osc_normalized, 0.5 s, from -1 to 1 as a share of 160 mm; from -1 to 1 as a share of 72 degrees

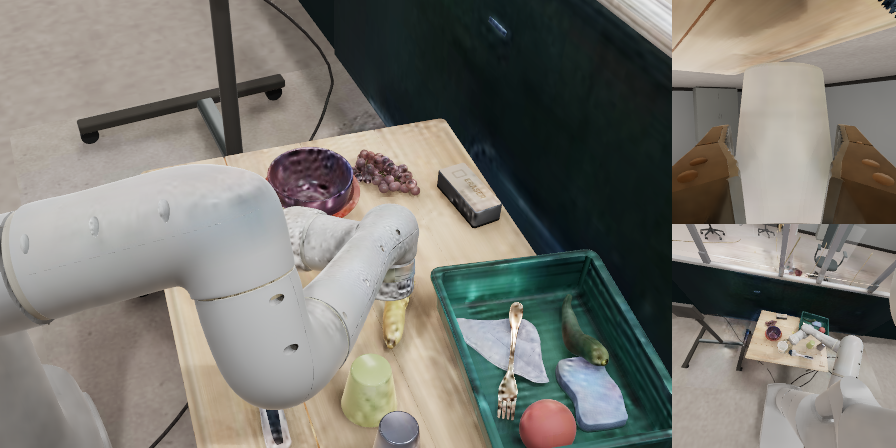R 390 97 107, -62 74 -25, -77 -64 3, 82. Camera 231 -831 971, 25 69 -68, 94 -34 0

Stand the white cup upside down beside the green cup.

[0.075, -0.073, 0.181, -0.109, 0.147, -0.135, -0.09]
